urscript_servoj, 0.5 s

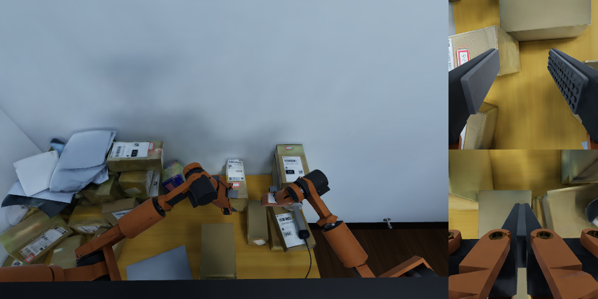R joints 122 -82 -120 -84 13 87 31, 475 -179 135, 39 5 -92, -3 -100 -6, 0. L joints -108 -103 149 -88 -9 83 34, 448 -43 192, 20 -36 -91, -97 7 -24, 48. Torso joints 115. Base. Camera 59 1 936, 66 -1 -75, -1 -100 0
servoj([2.1310, -1.4395, -2.0859, -1.4655, 0.2349, 1.5235, 0.5449]) # right
rq_move(255) # right
servoj([-1.8784, -1.7902, 2.6037, -1.5410, -0.1539, 1.4522, 0.5964]) # left
rq_move(88) # left
set_torso([0.115])
set_base([0.000, 0.000, 0.0000])

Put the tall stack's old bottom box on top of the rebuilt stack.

servoj([2.0880, -1.4222, -2.0873, -1.5481, 0.2153, 1.5546, 0.5666]) # right
servoj([-1.8789, -1.8186, 2.6123, -1.4860, -0.1398, 1.4208, 0.5911]) # left
rq_move(86) # left
set_base([0.000, 0.000, -0.0004])
